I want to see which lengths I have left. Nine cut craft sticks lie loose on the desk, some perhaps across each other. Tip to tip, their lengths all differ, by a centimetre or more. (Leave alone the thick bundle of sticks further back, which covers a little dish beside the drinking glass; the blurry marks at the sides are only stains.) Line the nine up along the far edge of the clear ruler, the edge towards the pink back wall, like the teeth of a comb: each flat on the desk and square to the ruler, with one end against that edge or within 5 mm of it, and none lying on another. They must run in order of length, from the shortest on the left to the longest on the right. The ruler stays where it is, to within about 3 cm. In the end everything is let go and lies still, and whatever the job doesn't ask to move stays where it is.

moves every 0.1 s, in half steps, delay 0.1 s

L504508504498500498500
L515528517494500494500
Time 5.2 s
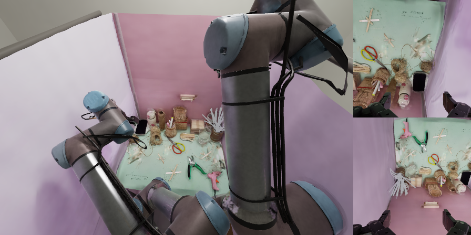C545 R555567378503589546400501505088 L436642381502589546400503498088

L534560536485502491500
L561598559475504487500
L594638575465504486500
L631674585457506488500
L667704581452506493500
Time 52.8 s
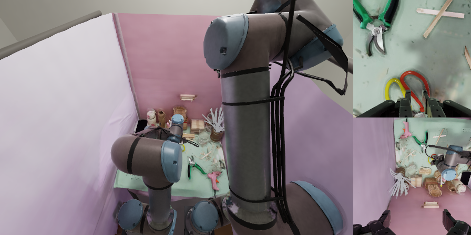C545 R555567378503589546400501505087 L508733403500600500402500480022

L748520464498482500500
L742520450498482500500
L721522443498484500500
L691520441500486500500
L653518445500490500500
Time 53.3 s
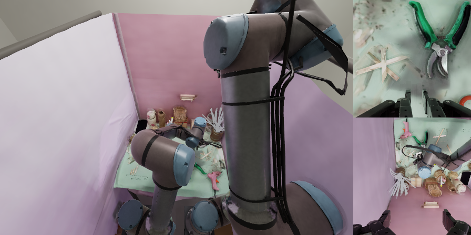C545 R555567378503589546400501505087 L543735398500600500404500471022

L612514456500492500500
L570510470
L541506482
L522504491
L510502495
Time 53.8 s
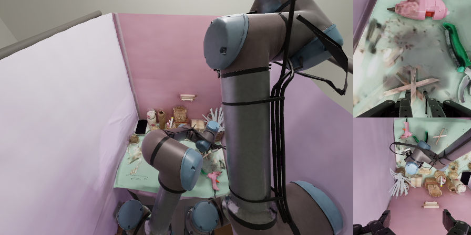C545 R555567378503589546400501505087 L559737392500600500406500467022

L504502498
hold
hold
hold
hold
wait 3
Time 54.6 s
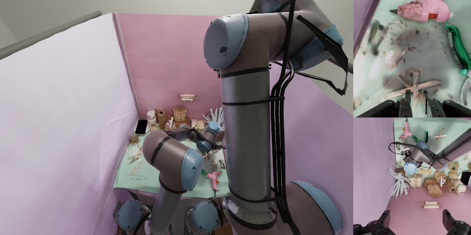C545 R555567378503589546400501505087 L561737392500600500406500467022

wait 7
L502506500
L502510500
L502514500
L502518500
L502520498
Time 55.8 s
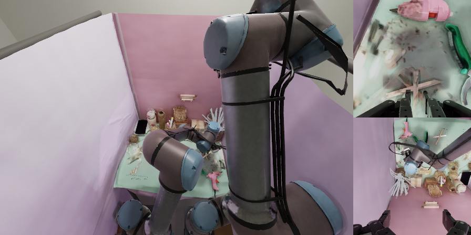C545 R555567378503589546400501505087 L561737392500600500406500467022

L502520498498498500500
L500518498
L500516498
L500516500500498500494
L500514500500498500494
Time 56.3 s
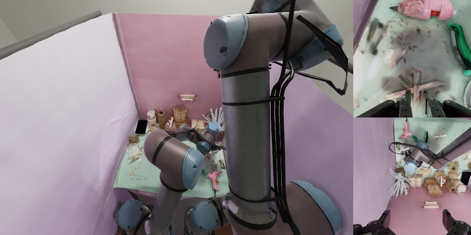C545 R555567378503589546400501505087 L561739392500600500406500466022

L500514500500500500494
L498514500
L498514498
L498512498
L498512498
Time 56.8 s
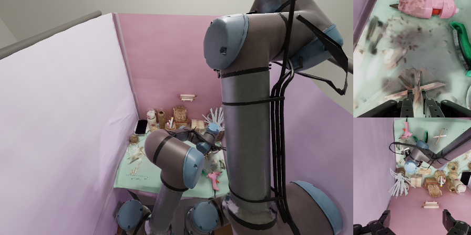C545 R555567378503589546400501505087 L561741392500600500406500466016

L498512498
L498512498
L498514500
L500514500
L500512500
